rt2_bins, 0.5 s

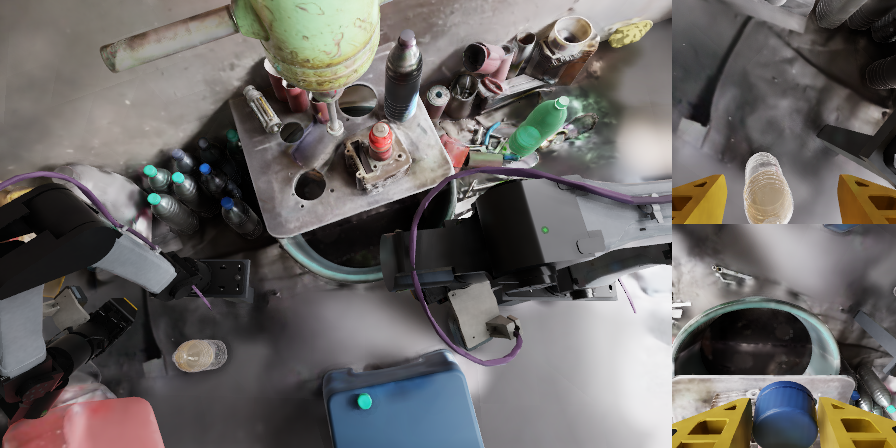R -34 -89 250, 1 17 -99, -46 88 14, 29. L -88 509 46, 41 16 -90, 66 -73 17, 53. Camera -126 -9 812, 29 10 -95, 2 -100 -9

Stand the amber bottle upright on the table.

0 128 128 128 128 128 128 205 108 92 106 126 145 173 111
